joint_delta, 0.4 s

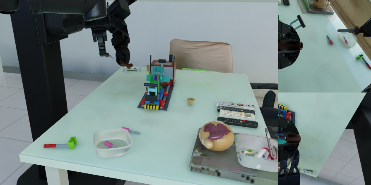R joints -52 -74 66 -134 35 -53 37, 184 -85 299, -18 59 -78, -35 71 62, 18. L joints -49 77 -104 -154 -10 39 -8, 223 67 215, 33 -61 -72, -83 18 -53, 19. Camera 648 -1114 556, -26 89 -37, 96 28 0

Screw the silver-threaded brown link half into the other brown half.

R529527474517499498521482 L499424517500505538511481
